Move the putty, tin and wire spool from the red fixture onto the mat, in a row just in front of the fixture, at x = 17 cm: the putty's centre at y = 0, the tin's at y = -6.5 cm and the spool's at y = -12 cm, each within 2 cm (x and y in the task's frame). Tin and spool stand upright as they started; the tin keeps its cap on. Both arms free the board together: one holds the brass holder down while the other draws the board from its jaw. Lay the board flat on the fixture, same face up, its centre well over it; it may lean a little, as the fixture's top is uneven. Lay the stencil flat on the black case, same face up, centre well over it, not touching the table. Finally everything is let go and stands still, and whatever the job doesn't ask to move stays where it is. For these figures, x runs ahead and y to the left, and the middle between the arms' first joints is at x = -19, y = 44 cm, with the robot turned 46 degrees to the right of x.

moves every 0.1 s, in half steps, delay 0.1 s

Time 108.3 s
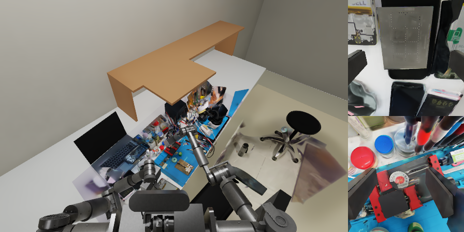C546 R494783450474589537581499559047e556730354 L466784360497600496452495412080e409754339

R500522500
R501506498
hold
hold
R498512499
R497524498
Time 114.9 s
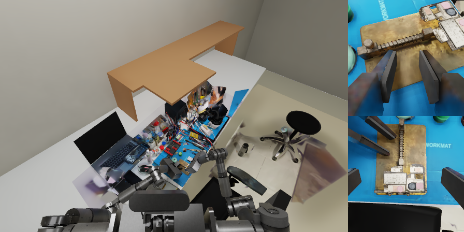C546 R527788402461589526555500584080e585765324 L514798405557570543560500420021e411764323

R499506497
hold
hold
R502512504
R502526508
R502534504
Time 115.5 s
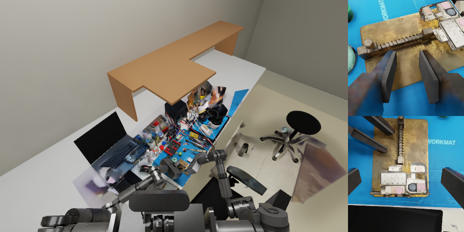C546 R527792403461589526555500584080e585766323 L514798405557570543560500420021e411764323

R502534501
R501526498
R501520498
R501512498500498500474
R501504498500498500474
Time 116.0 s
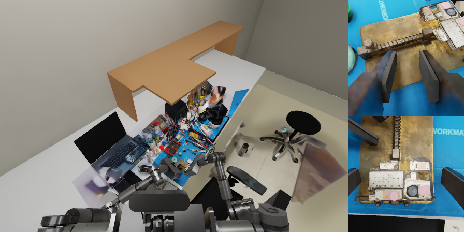C546 R528798403461589525554500584062e586768320 L514798405557570543560500420021e411764323

R500500500500500500492
R500500500500500500493
R500500500500500500492
R500492500
R500484500
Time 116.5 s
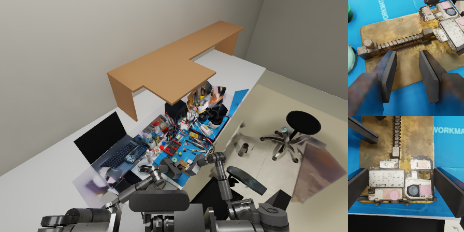C546 R528798403461589525555500584062e586767321 L514798405557570543560500420021e411764323

R498480499
R499478502
R499476502
R499474502
R499482502
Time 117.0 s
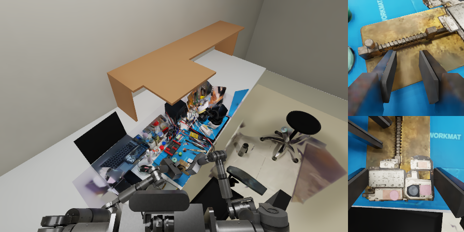C546 R528792403462589525554499584062e586767322 L514798405557570543560500420021e411764323

R499494502
hold
hold
L493486495
L487470491
R493496514 L472460481501500498540
